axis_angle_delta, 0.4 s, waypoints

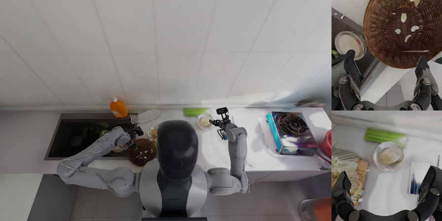R 459 -352 292, 78 20 -59, 24 -97 -2, 121. L 316 268 160, 14 -21 -97, -82 -57 1, 96. Camera -147 36 1379, 53 -1 -85, -1 -100 0

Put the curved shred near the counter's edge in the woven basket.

left position: 0.3 0.0 0.2; rotation: -0.12 -0.98 -0.16 0.1; gripper: 9.7
